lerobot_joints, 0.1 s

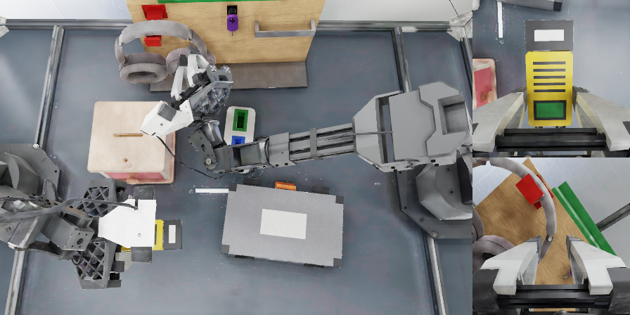R joints -4 39 -5 -105 76 73, 219 77 201, 96 29 7, 11 -58 81, 27. L joints -25 -15 28 12 60 -31, -110 154 194, 1 -34 -94, -100 -3 0, 46. Camera -163 -9 792, 30 -1 -96, 0 -100 1
{"right_j1.pos": -3.6, "right_j2.pos": 38.8, "right_j3.pos": -4.5, "right_j4.pos": -104.8, "right_j5.pos": 76.5, "right_j6.pos": 72.9, "right_grip.pos": 44, "left_j1.pos": -24.9, "left_j2.pos": -15.5, "left_j3.pos": 28.5, "left_j4.pos": 12.5, "left_j5.pos": 59.7, "left_j6.pos": -31.5, "left_grip.pos": 74}

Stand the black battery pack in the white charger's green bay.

{"right_j1.pos": -1.6, "right_j2.pos": 31.1, "right_j3.pos": 2.1, "right_j4.pos": -102.3, "right_j5.pos": 72.1, "right_j6.pos": 75.7, "right_grip.pos": 44, "left_j1.pos": -24.9, "left_j2.pos": -15.5, "left_j3.pos": 28.5, "left_j4.pos": 12.5, "left_j5.pos": 59.7, "left_j6.pos": -31.5, "left_grip.pos": 49}
